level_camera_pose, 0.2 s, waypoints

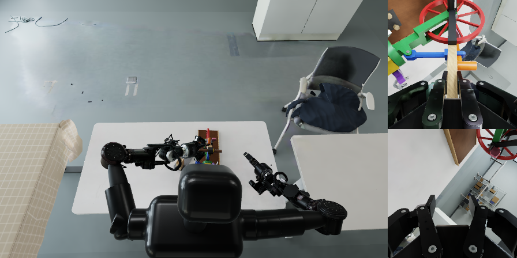R 320 1096 526, -32 50 81, -63 -75 22, 58. L 90 1019 548, 72 54 44, 3 -66 75, 17. Camera 1267, 1 84 54, 100 -2 0
R580774382468550581437425522058 L523755387572554544503434575017

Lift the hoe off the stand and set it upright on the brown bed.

R580774382468550581437425522057 L526756387572553545502433574000
